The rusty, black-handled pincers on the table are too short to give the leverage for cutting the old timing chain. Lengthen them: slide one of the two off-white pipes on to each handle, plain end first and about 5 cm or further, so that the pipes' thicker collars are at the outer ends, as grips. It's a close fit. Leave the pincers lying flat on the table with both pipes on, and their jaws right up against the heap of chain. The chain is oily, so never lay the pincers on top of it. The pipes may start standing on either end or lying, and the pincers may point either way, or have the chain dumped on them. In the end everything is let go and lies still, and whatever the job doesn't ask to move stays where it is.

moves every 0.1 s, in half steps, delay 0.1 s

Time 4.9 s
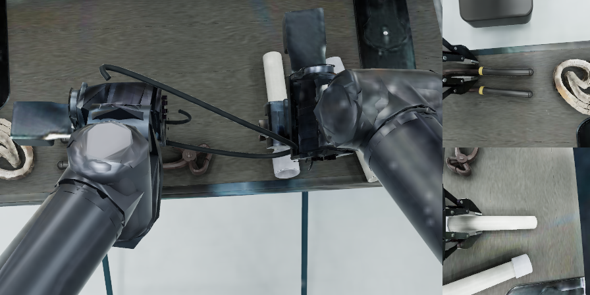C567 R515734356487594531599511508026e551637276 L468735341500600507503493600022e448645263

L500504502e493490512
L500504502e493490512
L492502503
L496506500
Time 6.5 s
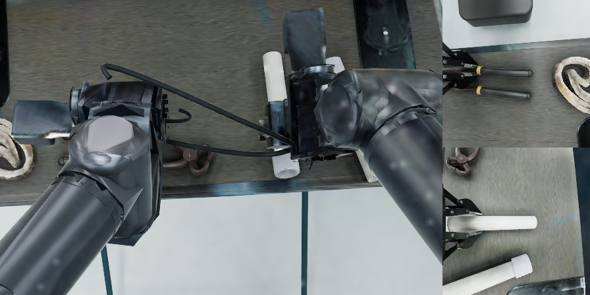C567 R515734356487594531599511508026e551637276 L468736342499600507502493600008e447643265

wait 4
L500478500500504500492
L500454500500510500492
L493456508504536500492
L489472509504560502492
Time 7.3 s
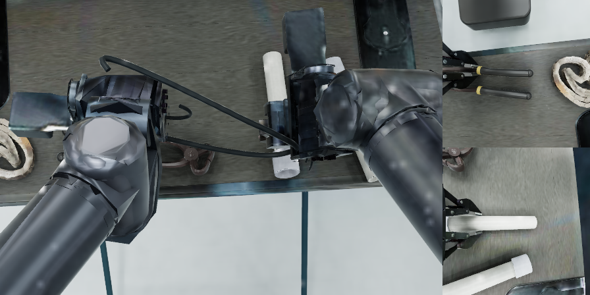C567 R515734356487594531599511508026e551637276 L468731342500600506510494599008e443644263

L483482509504568504492
L483480515506570504492
Re503492508 L485478517506572504492
Re503490508 L481480515504570504492
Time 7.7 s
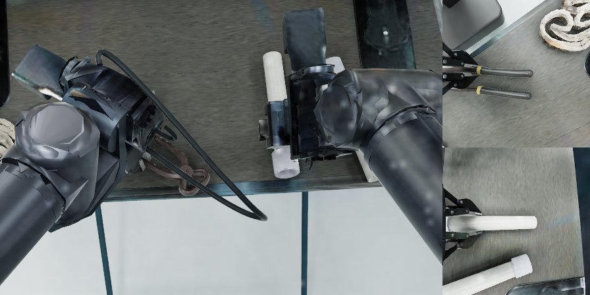C567 R515734355486594530599512507026e552637276 L467728342503600508557492582008e434641265

R510482505505492492490 L481482517506570504492
R502462504504490496490 L479482519506570506492
R498470500513470493490 L479484517506570506492
R502488494521450485490 L483484519506570506492
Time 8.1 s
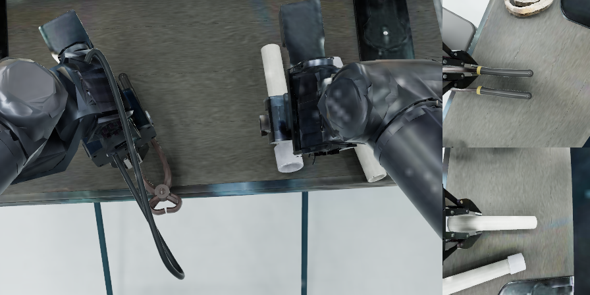C567 R516729357488594533599507515026e556637276 L465727343505600509590492542008e435632273

R499500486523442482490 L487484517506570506492
R499502482523440480490 L485482519507570509492
R499502482525440480490 L481486519507570509492
R501504480526440478490 L481492515507570509492e518488505
